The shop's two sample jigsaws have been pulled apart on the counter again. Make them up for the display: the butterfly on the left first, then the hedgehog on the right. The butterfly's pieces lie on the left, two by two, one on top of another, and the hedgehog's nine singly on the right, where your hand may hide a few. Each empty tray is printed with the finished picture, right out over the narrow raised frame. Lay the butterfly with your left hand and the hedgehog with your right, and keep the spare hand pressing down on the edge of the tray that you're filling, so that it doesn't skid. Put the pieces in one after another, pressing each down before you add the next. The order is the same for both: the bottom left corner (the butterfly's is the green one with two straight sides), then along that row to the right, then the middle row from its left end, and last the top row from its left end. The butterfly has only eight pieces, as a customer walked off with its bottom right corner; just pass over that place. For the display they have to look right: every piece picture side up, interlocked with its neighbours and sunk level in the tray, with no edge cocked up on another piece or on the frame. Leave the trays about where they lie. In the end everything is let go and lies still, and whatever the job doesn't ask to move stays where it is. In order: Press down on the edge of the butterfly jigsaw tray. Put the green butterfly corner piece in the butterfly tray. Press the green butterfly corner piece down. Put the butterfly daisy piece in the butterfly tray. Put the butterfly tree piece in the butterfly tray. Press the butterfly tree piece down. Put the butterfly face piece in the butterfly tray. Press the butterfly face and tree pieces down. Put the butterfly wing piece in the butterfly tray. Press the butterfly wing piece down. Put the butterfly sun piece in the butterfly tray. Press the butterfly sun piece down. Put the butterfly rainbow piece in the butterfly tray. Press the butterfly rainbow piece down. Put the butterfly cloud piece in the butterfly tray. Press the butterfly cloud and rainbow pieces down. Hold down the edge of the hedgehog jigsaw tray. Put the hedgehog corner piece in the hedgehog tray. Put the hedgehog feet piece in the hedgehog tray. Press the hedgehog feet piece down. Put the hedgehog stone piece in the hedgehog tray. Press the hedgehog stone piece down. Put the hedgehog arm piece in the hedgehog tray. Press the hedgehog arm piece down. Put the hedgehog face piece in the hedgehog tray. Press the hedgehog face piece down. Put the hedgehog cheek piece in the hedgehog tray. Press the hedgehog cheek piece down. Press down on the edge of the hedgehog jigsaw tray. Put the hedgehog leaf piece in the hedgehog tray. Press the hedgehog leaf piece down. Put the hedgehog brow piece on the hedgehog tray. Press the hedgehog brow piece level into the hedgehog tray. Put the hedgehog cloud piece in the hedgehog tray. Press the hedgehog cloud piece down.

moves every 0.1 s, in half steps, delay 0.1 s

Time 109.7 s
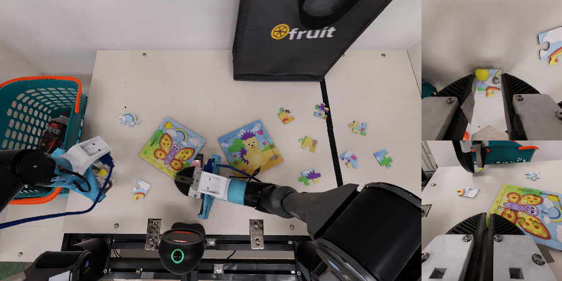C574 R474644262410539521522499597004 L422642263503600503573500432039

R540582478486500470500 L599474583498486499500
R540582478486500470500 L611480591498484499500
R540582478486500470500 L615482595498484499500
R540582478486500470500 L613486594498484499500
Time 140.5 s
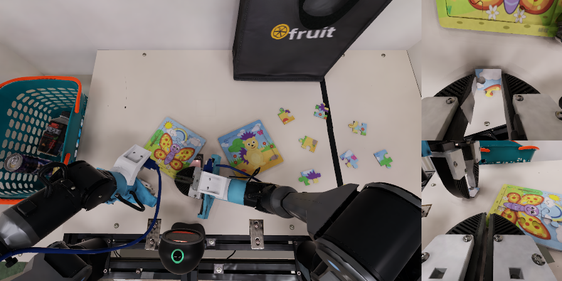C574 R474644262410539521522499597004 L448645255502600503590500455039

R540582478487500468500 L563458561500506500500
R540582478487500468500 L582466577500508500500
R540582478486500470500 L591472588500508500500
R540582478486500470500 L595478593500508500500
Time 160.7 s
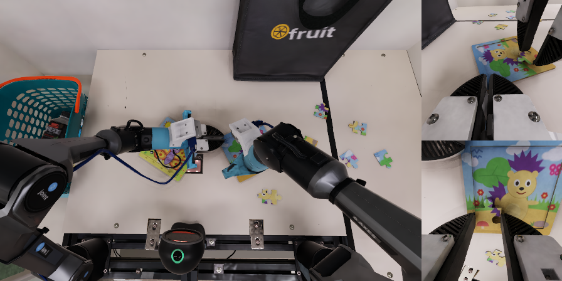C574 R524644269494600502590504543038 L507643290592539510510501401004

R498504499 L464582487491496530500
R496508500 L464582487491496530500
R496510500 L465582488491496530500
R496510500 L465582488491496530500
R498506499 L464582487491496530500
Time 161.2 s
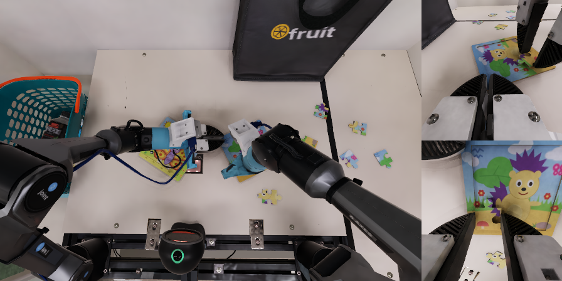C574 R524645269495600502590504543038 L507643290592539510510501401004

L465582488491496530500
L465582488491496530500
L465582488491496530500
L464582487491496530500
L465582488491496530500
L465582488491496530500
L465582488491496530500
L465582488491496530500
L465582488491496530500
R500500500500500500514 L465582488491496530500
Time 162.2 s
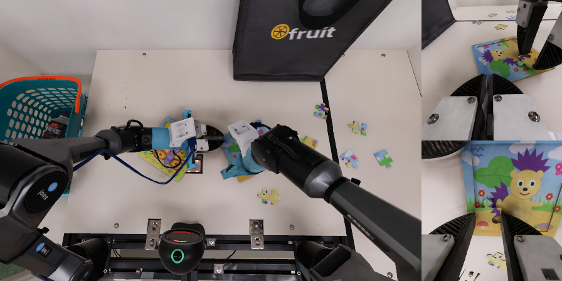C574 R523645269495600502590504543038 L507643290592539510510501401004

R500500500500500500509 L464582487491496530500
L464582487491496530500
L465582488491496530500
L465582488491496530500
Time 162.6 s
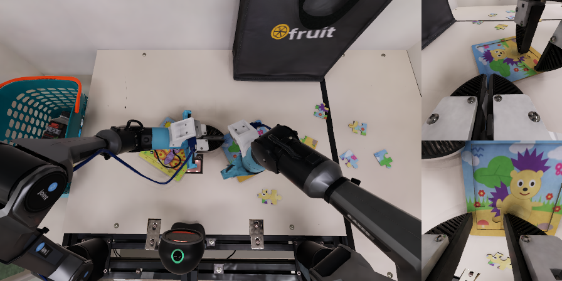C574 R523645269495600502590504543047 L507643290592539510510501401004

L464582487491496530500
R500498500 L465582488491496530500
R500496500 L465582488491496530500
R500496500 L465582488491496530500
R500496500 L464582487491496530500
R500496500500500500470 L465582488491496530500
R500496500500500500470 L465582488491496530500
R500496500500500500482 L465582488491496530500
L465582488491496530500
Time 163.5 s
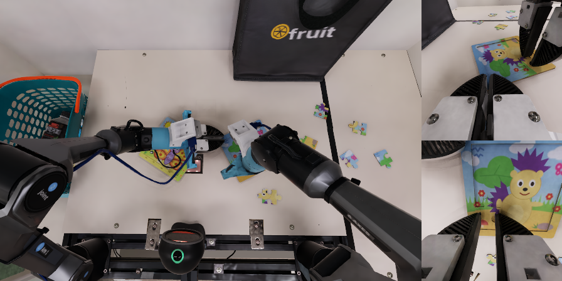C574 R524645269495600502590504543020 L507643290592539510510501401004

L465582488491496530500
L465582488491496530500
R499496502 L465582488491496530500
R499500502 L465582488491496530500
R499502502 L465582488491496530500
R503508495498500499500 L464582487491496530500
R509514489495498497500 L464582487491496530500
R507514488495498497500 L465582488491496530500
R507514488495500497500 L465582488491496530500
R506512490495500497500 L464582487491496530500
R506512490495500497500 L464582487491496530500
R506512490495498497500 L465582488491496530500
R505512492 L465582488491496530500
R505512492 L465582488491496530500
R504510493 L465582488491496530500
R504510493 L465582488491496530500
R504510493 L465582488491496530500
R501500498500500500500 L465582488491496530500
R497490505503500502500 L465582488491496530500
R498482503 L465582488491496530500
R498474503 L465582488491496530500
R510468499502508501536 L464582487491496530500
R522462499503516502536 L464582487491496530500
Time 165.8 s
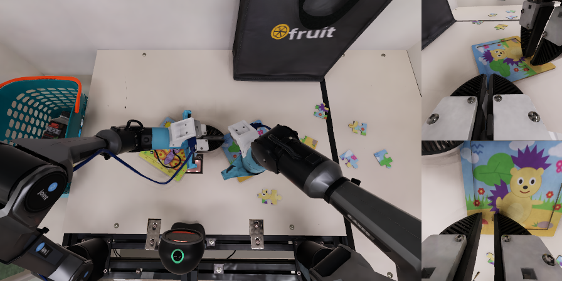C574 R524645268495600501590504543023 L507643290592539510510501401004

R547460496505532503522 L465582488491496530500
R576466491503548502505 L465582488491496530500
R607474480502566501500 L465582488491496530500
R625480474502578501500 L465582488491496530500
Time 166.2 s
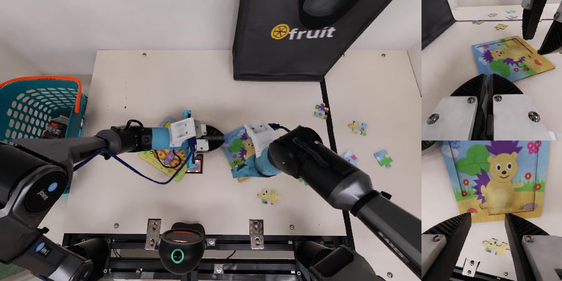C574 R532641266495600503596504526052 L507643290592539510510501401004

R641484470502588501500 L464582487491496530500
R649488468503592502500 L464582487491496530500
R655492467503594502500 L465582488491496530500
R656496465504596500500 L465582488491496530500
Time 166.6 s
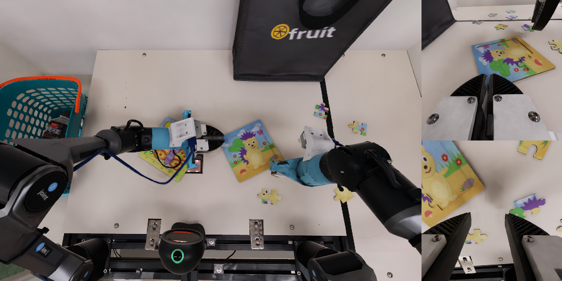C574 R556639261497600504597504476052 L507643290592539510510501401004

R648498467503592499500 L465582488491496530500
R641502468503588499500 L465582488491496530500
R625506474506576499500 L464582487491496530500
R611512477506566499500 L465582488491496530500
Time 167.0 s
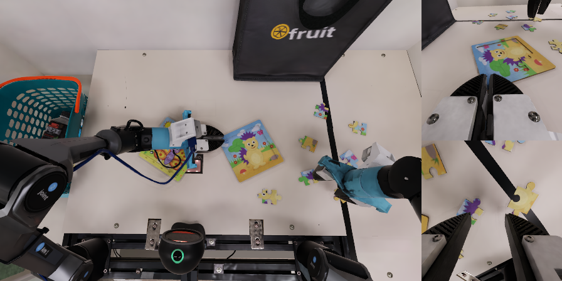C574 R580640254499600504572503431052 L507643290592539510510502401004

R580514489506548499500 L465582488491496530500
R558514498506532499500 L465582488491496530500
R536510506507518497500 L464582487491496530500
R524508510507512497500 L465582488491496530500
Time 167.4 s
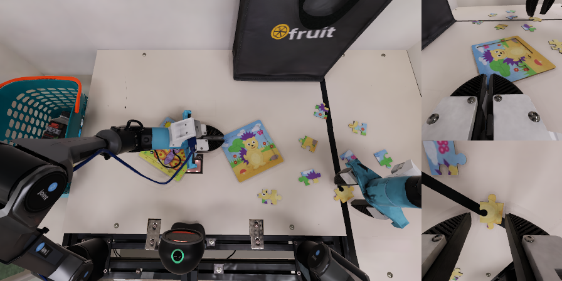C574 R592643250500600503552503414052 L507643290592539510510502401004

R513502513507508497500 L465582488491496530500
R510500511506506499500 L464582487491496530500
R508498510506504499500 L465582488491496530500
R506496509506504499500 L465582488491496530500
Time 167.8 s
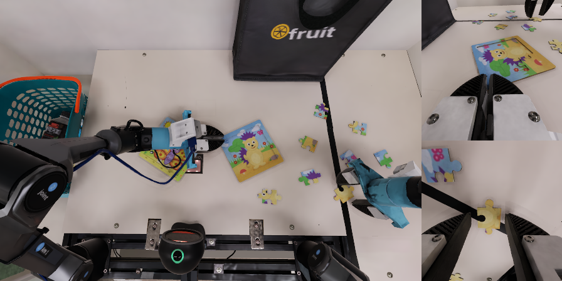C574 R593645251500600504550503413052 L507643290592539510510502401004

R505496510506504499500 L465582488491496530500
R507496511506504499500 L465582488491496530500
R506496509 L464582487491496530500
R506496506 L464582487491496530500
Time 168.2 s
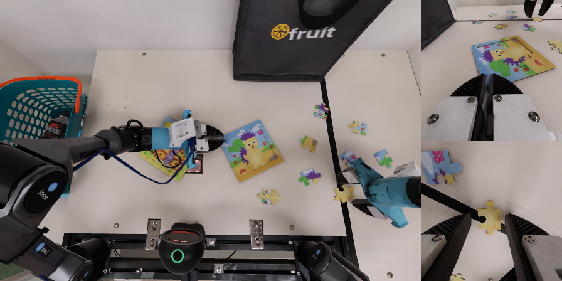C574 R593645251500600505548504413052 L507643290592539510510502401004

R504496505 L465582488491496530500
R502496504 L465582488491496530500
R502496504 L465582488491496530500
R502496504 L464582487491496530500
R502496504 L464582487491496530500
R501498503 L465582488491496530500
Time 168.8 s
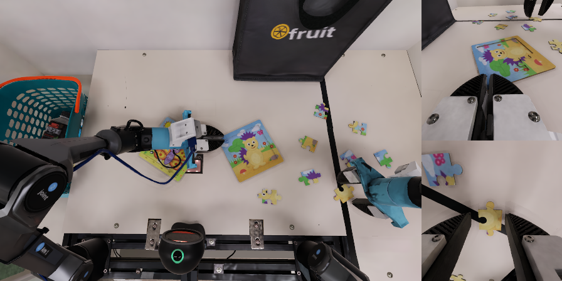C574 R594645251500600505548504412052 L507643290592539510510502401004

L465582488491496530500
L465582488491496530500
R498500499 L465582488491496530500
R496500495499498497500 L464582487491496530500
R493500493 L464582487491496530500
R490504489 L465582488491496530500
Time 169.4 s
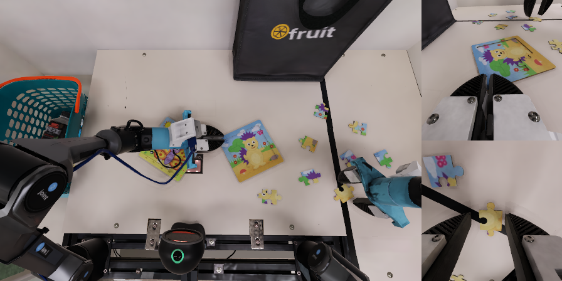C574 R594644252501600506548505412052 L507643290592539510510502401004

R488508485 L465582488491496530500
R491510485497496501500 L464582487491496530500
R491512487 L465582488491496530500
R495512490 L465582488491496530500
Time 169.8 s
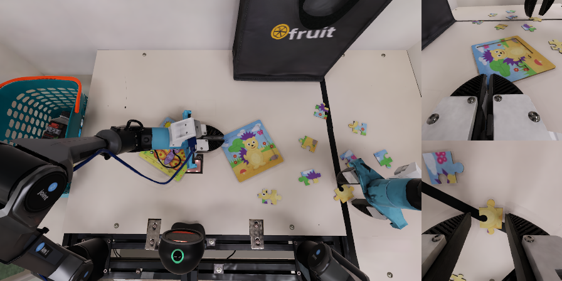C574 R593644251502600507548505412052 L507643290592539510510502401004

R495514492 L464582487491496530500
R495516492 L464582487491496530500
R495518492 L465582488491496530500
R494520491 L465582488491496530500
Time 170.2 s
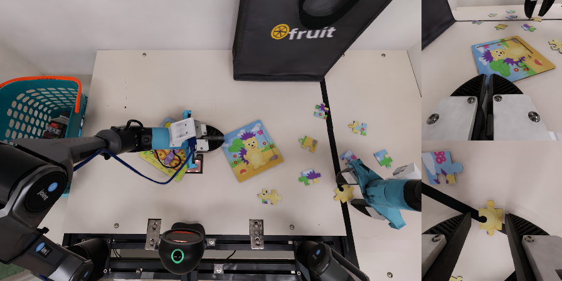C574 R593645251502600508548506412052 L507643290592539510510502401004

R494516491 L465582488491496530500
R494514491 L465582488491496530500
R492512490 L464582487491496530500
R492510490 L464582487491496530500
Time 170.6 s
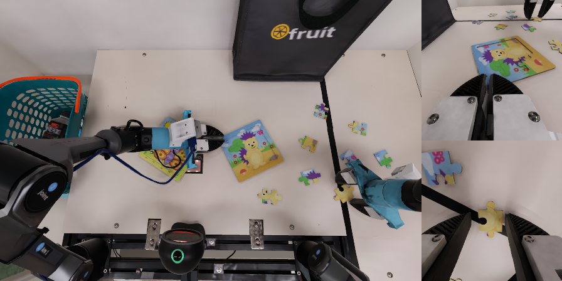C574 R593646251503600508548506412052 L507643290592539510510502401004

R493510489 L465582488491496530500
R493510489 L465582488491496530500
R494508491 L464582487491496530500
R496506495 L465582488491496530500
R498504496 L465582488491496530500
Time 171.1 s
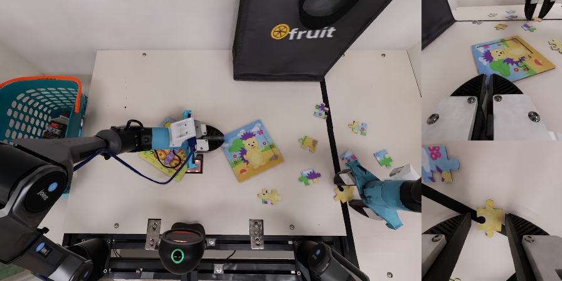C574 R593647251502600507548505413052 L507643290592539510510502401004

R498504496 L465582488491496530500
R498504496 L464582487491496530500
R498504496498500499481 L465582488491496530500
R498504496498500499481 L465582488491496530500
R498504499500500500489 L464582487491496530500
R497502501 L465582488491496530500
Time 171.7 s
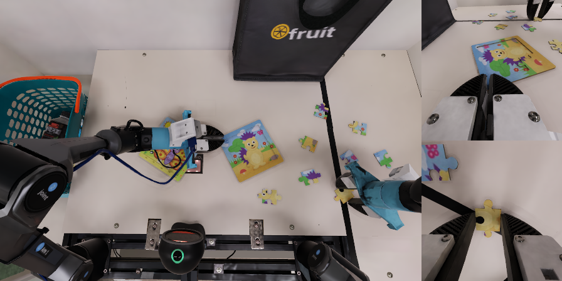C574 R593647250503600506550503414037 L507643290592539510510502401004

R497502501 L465582488491496530500
R497502501 L464582487491496530500
R497494501502502501507 L465582488491496530500
R497486501 L465582488491496530500
R482476506 L465582488491496530500
R469466511501504503500 L464582487491496530500
R440460524501506503500 L464582487491496530500
R421458536503508502500 L465582488491496530500
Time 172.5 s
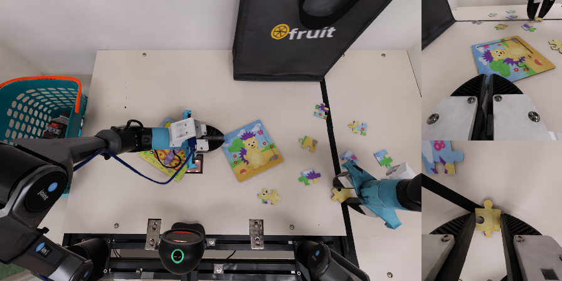C574 R589645251502600505551503414037 L507643290592539510510502401004

R397462549503510502500 L465582488491496530500
R383466554503510502500 L464582487491496530500
R370470560503510502500 L464582487491496530500
R365476562502512501500 L465582488491496530500
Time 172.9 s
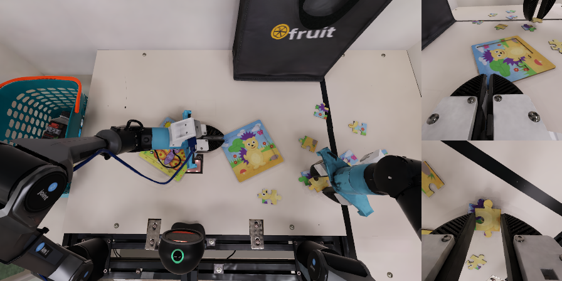C574 R571641259500600506550505414037 L507643290592539510510502401004

R364482559500512500500 L465582488491496530500
R367486558500512500500 L464582487491496530500
R383490552500510500500 L464582487491496530500
R397494549502510501500 L465582488491496530500
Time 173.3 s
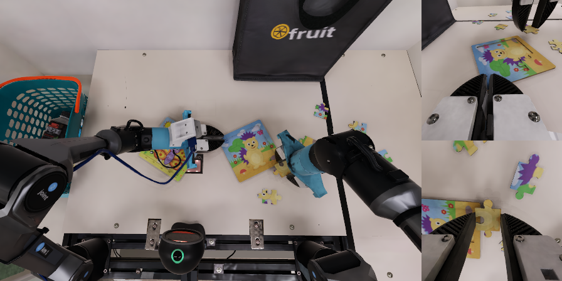C574 R547640268499600505547505412037 L507643290592539510510502401004

R426498536500508500500 L465582488491496530500
R449500529501506498500 L464582487491496530500
R472502518 L465582488491496530500
R485502512 L465582488491496530500
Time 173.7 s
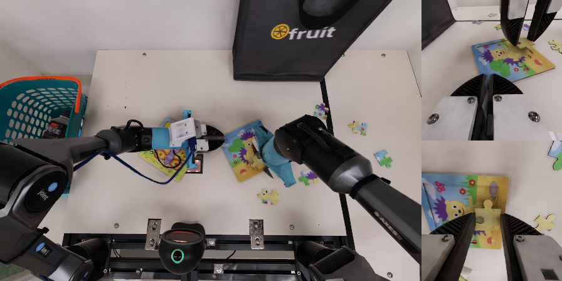C574 R534642273500600504545504411037 L507643290592539510510502401004

R492502509 L464582487491496530500
R494504510504504500500 L465582488491496530500
R496500510 L465582488491496530500
R500496507 L464582487491496530500
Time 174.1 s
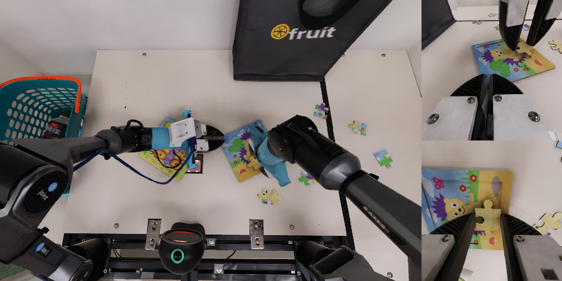C574 R533644273500600504544503410037 L507643290592539510510502401004

R501494506 L465582488491496530500
R501494506 L465582488491496530500
R501494506 L464582487491496530500
R501492506 L464582487491496530500
R502494504 L465582488491496530500
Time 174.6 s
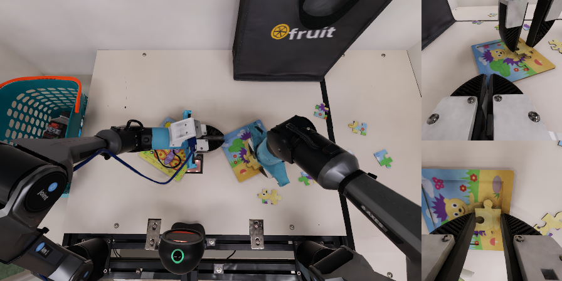C574 R533644273500600504544504410037 L507643290592539510510502401004

R501494503 L465582488491496530500
R501494503 L464582487491496530500
R501494503 L464582487491496530500
R498494503 L465582488491496530500
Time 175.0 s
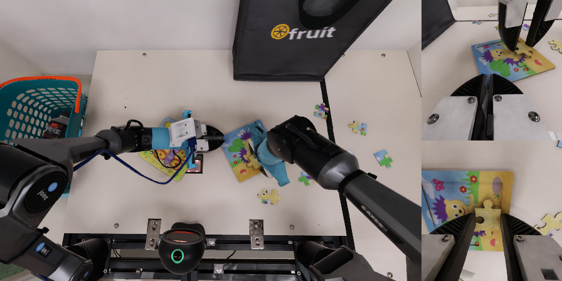C574 R533644274501600504543504410037 L507643290592539510510502401004

R498494503 L465582488491496530500
R498496503 L465582488491496530500
R498496503 L464582487491496530500
R499498502 L465582488491496530500
L465582488491496530500
L465582488491496530500
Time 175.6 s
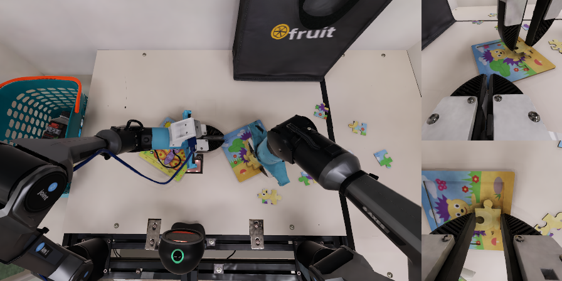C574 R533644274500600505543505410037 L507643290592539510510502401004

L464582487491496530500
R499504497 L464582487491496530500
R498508496 L465582488491496530500
R499510494 L465582488491496530500
R500512493 L465582488491496530500
R503512492 L465582488491496530500
R503512492 L465582488491496530500
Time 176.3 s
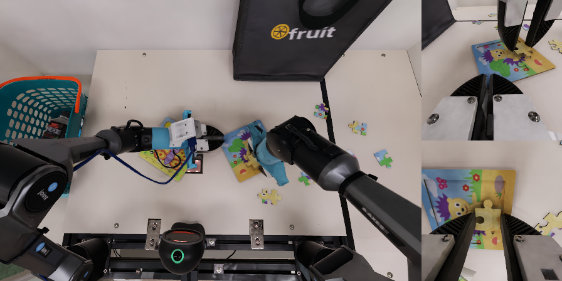C574 R532644274500600506543505410037 L507643290592539510510502401004

R503510492 L464582487491496530500
R503510492 L465582488491496530500
R504510493 L465582488491496530500
R504510493 L465582488491496530500
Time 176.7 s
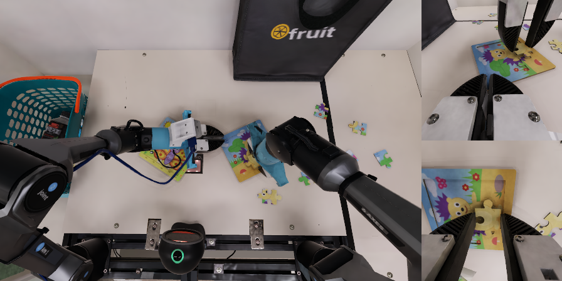C574 R532644274500600506543505410037 L507643290592539510510502401004

R503508495 L465582488491496530500
R502506497 L464582487491496530500
R501504498 L465582488491496530500
L465582488491496530500
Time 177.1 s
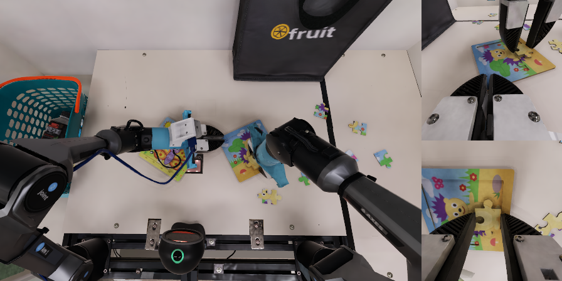C574 R532645273500600505543505410037 L507643290592539510510502401004

L465582488491496530500
L465582488491496530500
L464582487491496530500
L464582487491496530500
R506490501 L465582488491496530500
R511480505 L465582488491496530500
R508482503 L464582487491496530500
R504484505 L464582487491496530500
R499490502 L465582488491496530500
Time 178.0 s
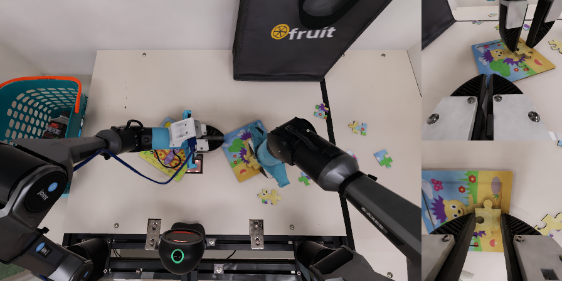C574 R533645273500600505543504410037 L507643290592539510510502401004

R496492502 L465582488491496530500
R496496502 L464582487491496530500
R494498501 L465582488491496530500
R494500501 L465582488491496530500
R496502500 L464582487491496530500
R496502500 L465582488491496530500
L465582488491496530500
L465582488491496530500
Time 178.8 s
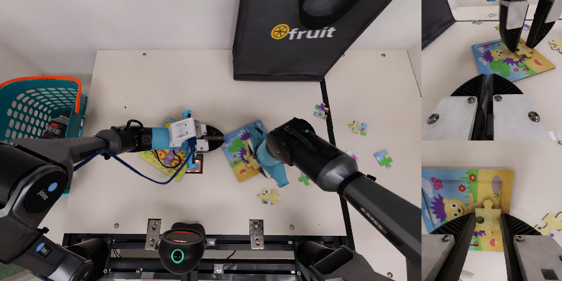C574 R532645273500600505543504410037 L507643290592539510510502401004

L465582488491496530500
L465582488491496530500
L464582487491496530500
L464582487491496530500
L465582488491496530500
L465582488491496530500
L464582487491496530500
R500500500500500500514 L465582488491496530500
R500500500500500500510 L465582488491496530500
L464582487491496530500
